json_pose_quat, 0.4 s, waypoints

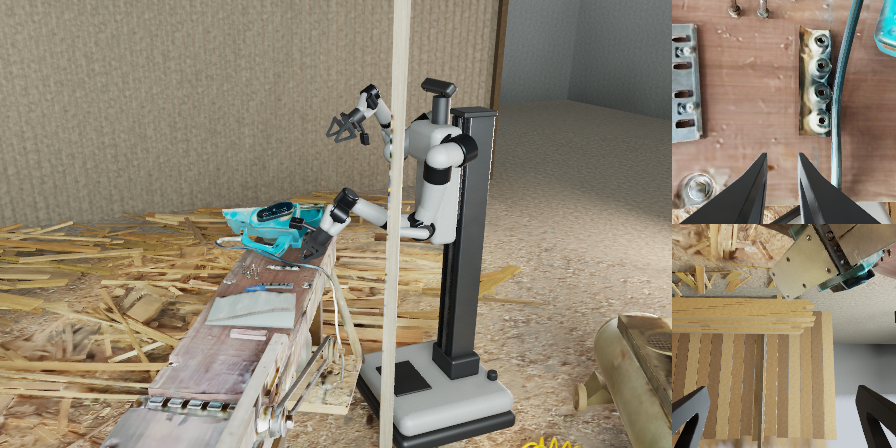R 282 -252 372, 80 0 -60, -1 100 -2, 89. L 500 89 63, 48 -37 -80, -46 -88 13, 20. Camera 982 1775 818, -31 -89 -34, -94 33 0
{"right": {"position": [0.282, -0.252, 0.372], "rotation": [0.445, -0.007, 0.895, -0.005], "gripper": 0.089}, "left": {"position": [0.500, 0.089, 0.063], "rotation": [0.133, 0.925, -0.207, 0.291], "gripper": 0.020}}

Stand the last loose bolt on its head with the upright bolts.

{"left": {"position": [0.500, 0.087, 0.064], "rotation": [0.139, 0.923, -0.207, 0.292]}}
